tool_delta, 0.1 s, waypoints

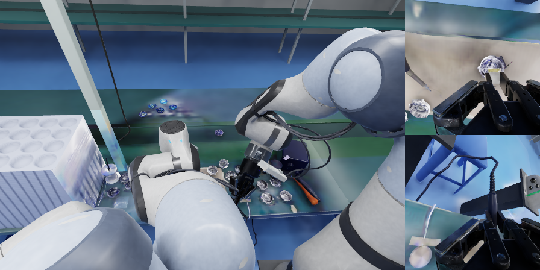R 137 664 328, -43 60 -67, -72 -68 -14, 16. L -65 702 401, 1 100 2, -98 1 -21, 20. Camera 742, 3 70 71, 100 -4 0

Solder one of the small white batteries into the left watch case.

R506506484500484511484 L507499512498502497480
